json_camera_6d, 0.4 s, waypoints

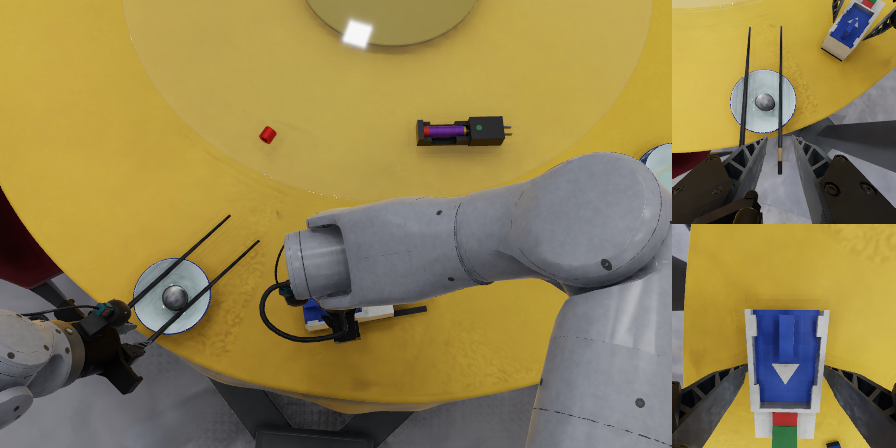R 11 118 918, 7 30 95, -16 -94 31, 78. L -274 158 834, 26 4 96, 71 66 -22, 29. Camera 940, 0 -31 -95
{"right": {"position": [0.011, 0.118, 0.918], "rotation": [-0.984, 0.177, 0.013, -0.164, -0.938, 0.307], "gripper": 0.078}, "left": {"position": [-0.274, 0.158, 0.834], "rotation": [0.649, -0.747, -0.143, 0.715, 0.663, -0.222], "gripper": 0.029}}

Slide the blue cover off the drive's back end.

{"right": {"position": [0.025, 0.116, 0.919], "rotation": [-0.984, 0.131, -0.119, -0.162, -0.937, 0.310], "gripper": 0.078}, "left": {"position": [-0.274, 0.158, 0.834], "rotation": [0.649, -0.747, -0.144, 0.715, 0.664, -0.221], "gripper": 0.030}}
